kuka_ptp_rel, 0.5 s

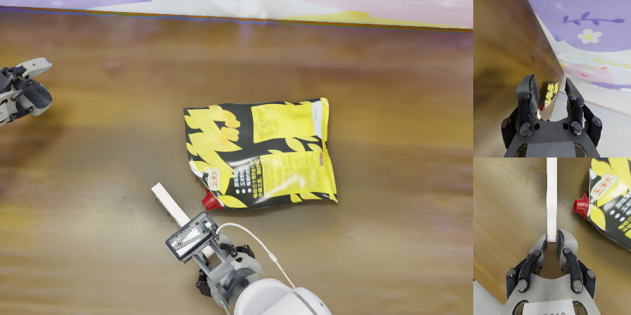R joints -70 -65 37 -127 -68 22 79, 343 36 26, 50 46 -73, 68 -74 0, 16. L joints 0 -26 28 -83 -86 -6 -22, 578 295 119, 70 -58 -42, 33 -27 91, 52. Camera 178 -16 1055, 30 2 -96, 6 -100 0

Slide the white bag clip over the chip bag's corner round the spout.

R: PTP_REL {A1 2.64, A2 3.17, A3 -0.61, A4 0.19, A5 4.17, A6 1.22, A7 -2.14}
R: GRIP(0.0)
L: GRIP(52.4)
